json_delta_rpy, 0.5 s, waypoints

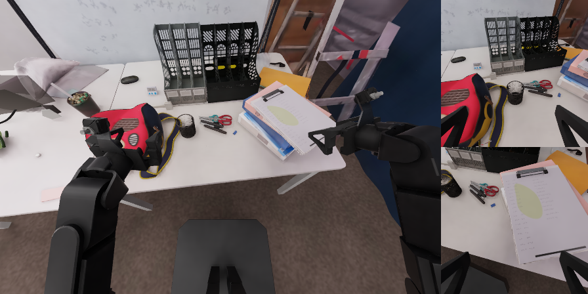R 471 -281 334, 69 28 -66, 37 -93 0, 99. L 439 229 359, 96 -9 -27, -9 -100 0, 99. Base. Camera 218 25 673, 50 -1 -87, 0 -100 1

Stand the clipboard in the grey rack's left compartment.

{"right": {"rotation": {"roll": 0.1, "pitch": 0.0, "yaw": 0.0}}, "base": {"forward": 22.6, "left": -11.5, "turn_left": 0.0}}
